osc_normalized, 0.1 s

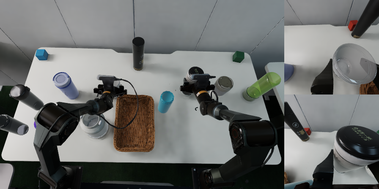R 453 -273 147, 86 7 -50, 6 -100 -3, 77. L 440 143 87, 75 -4 -66, -5 -100 0, 81. Camera 5 1 923, 42 -2 -91, 1 -100 2

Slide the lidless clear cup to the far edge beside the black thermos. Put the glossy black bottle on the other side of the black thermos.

[0.064, 0.065, 0.005, -0.003, -0.003, 0.011, 0.26, 0.066, -0.010, 0.016, 0.004, 0.000, -0.039, 0.18]
